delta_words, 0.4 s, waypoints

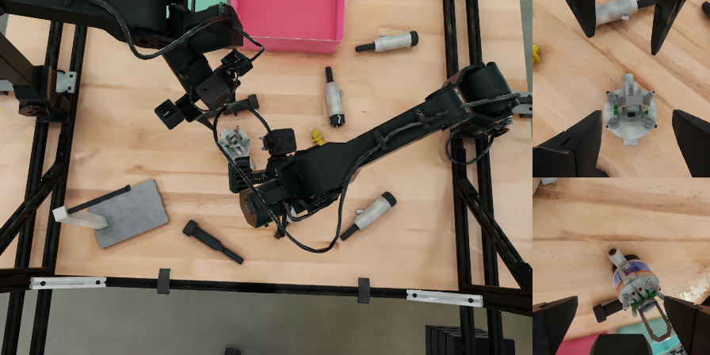R -4 783 183, -39 83 40, -92 -34 -20, 79. L -78 723 255, 36 82 -44, -77 0 -63, 42. Camera 884, 0 98 20, 100 0 0

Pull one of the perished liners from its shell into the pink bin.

R right 46 down 33 near 31 tipnear 26 cw 20 tipright 10 open 1 L right 0 tipaway 0 open 1
